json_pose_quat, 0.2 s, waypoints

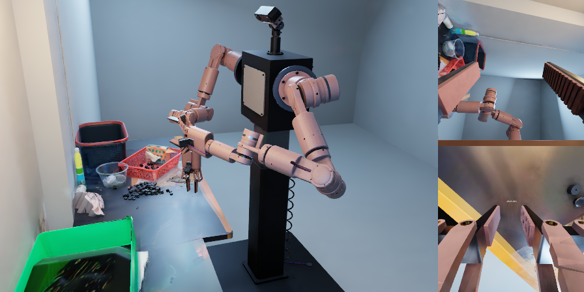R 333 -98 35, 0 0 -100, 76 -65 0, 29. L 472 175 414, 50 -86 8, 8 14 99, 80. Base. Camera 731 1532 852, -29 -89 -34, -95 31 0
{"right": {"position": [0.333, -0.098, 0.035], "rotation": [0.000, 0.908, 0.419, -0.002], "gripper": 0.029}, "left": {"position": [0.472, 0.175, 0.414], "rotation": [0.722, 0.640, 0.221, 0.141], "gripper": 0.080}, "base": [0.000, 0.000, 0.000]}

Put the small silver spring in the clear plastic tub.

{"right": {"position": [0.332, -0.099, 0.032], "rotation": [0.001, 0.908, 0.418, -0.004], "gripper": 0.030}, "left": {"gripper": 0.081}}
